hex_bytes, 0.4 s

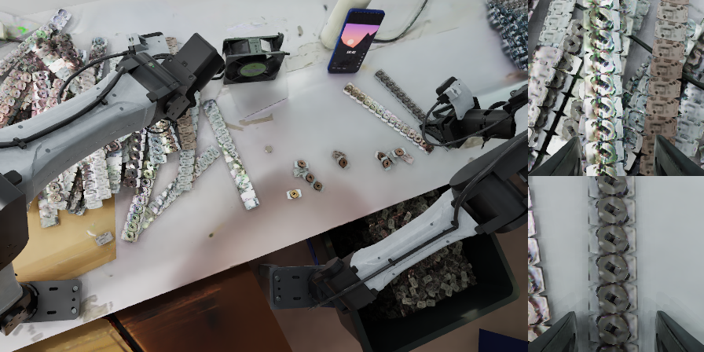R 515 739 303, -34 88 35, 72 0 70, 49. L -97 674 302, -21 87 46, 93 3 36, 46. Camera 756, 15 97 21, 99 -16 0

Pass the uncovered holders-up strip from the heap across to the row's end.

80080F8007F47FB7F97EB7DD8018BF8A280284B873
